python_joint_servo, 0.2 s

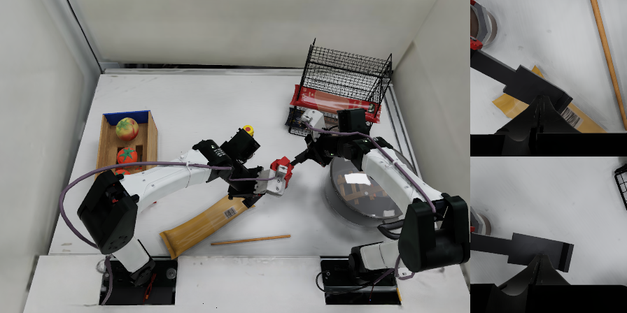R joints 10 80 53 -24 -30 -33, 325 -178 114, 44 58 -69, 80 -60 1, 0. L joints -50 93 70 -43 27 47, 187 -4 110, -13 -58 -81, -97 23 0, 0. Camera -155 46 951, 49 -1 -87, 0 -100 1
right.servo_j([0.180, 1.397, 0.920, -0.419, -0.516, -0.573])
right.gripper.move(0.000)
left.servo_j([-0.875, 1.622, 1.223, -0.756, 0.472, 0.828])
left.gripper.move(0.000)

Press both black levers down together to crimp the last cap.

right.servo_j([0.185, 1.411, 0.915, -0.430, -0.497, -0.571])
left.servo_j([-0.875, 1.623, 1.213, -0.759, 0.456, 0.826])
